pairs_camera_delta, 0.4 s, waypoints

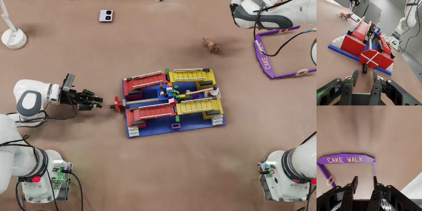R 506 -409 1087, 56 22 80, -13 -93 34, 40. L -278 -10 1039, 94 20 29, 11 61 -78, 38. Camera 1027, -1 -35 -94

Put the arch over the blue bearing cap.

R: position x=+33 y=-18 z=+54 rotation rx=+0.1 ry=+2.5 rz=-1.7 | L: position x=+0 y=+0 z=+0 rotation rx=+0.0 ry=+0.1 rz=+0.0 grip=-1
